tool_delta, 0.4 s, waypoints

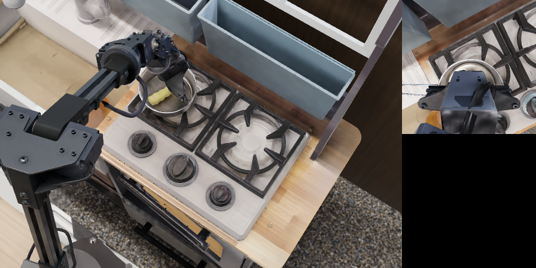R -41 796 417, 25 96 14, 46 1 -89, 13. Camera 838, 0 93 38, 100 0 0

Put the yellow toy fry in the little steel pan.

R500500500500500501513
